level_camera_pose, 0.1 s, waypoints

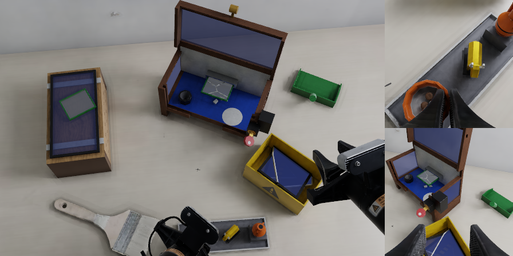R 234 676 289, -32 48 82, 93 1 36, 42. L 24 903 193, 42 77 48, 75 0 -66, 6. Camera 950, 0 89 45, 100 0 0
R559669322468548582593501536042 L506726298542577548575500434006

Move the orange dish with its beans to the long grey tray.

R559669322467548581593501537042 L506729298542577548575500434000
